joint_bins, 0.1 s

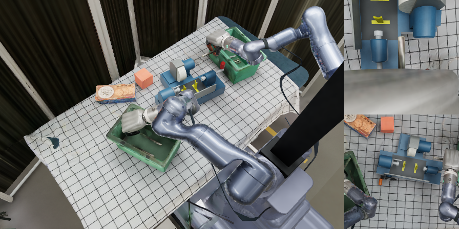R joints 71 -67 34 -96 27 69 -86, 535 -227 216, 11 16 -98, 98 -18 8, 8, tips -10 98 110, -28 108 139, -27 72 89, -41 85 76, -54 84 63. L joints -87 -80 -14 -81 -57 83 37, 484 267 143, 30 -31 -90, 60 79 -7, 9, tips -1 102 105, 17 116 133, 22 85 85, 38 88 75, 62 88 84. Camera -26 490 1081, 41 -34 -85, -63 -77 0

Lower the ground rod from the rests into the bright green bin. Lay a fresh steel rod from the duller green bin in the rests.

126 130 128 130 129 125 127 0 128 128 128 128 128 128 128 128 128 128 128 128 128 128 128 127 130 127 126 128 129 128 0 128 128 128 128 128 128 128 128 128 128 128 128 128 128 128
